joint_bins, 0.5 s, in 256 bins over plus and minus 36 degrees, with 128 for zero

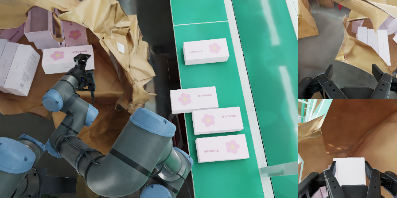R joints -26 -104 -118 -28 38 146, 542 41 200, 80 -14 -58, -59 -4 -81, 64. L joints -24 -66 -102 -88 65 61, 372 540 426, 48 3 -87, 3 -100 -2, 87. Camera 55 -333 1228, 31 9 -95, 10 -99 -6

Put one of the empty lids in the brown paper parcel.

126 121 129 136 128 124 72 128 128 128 128 128 128 254
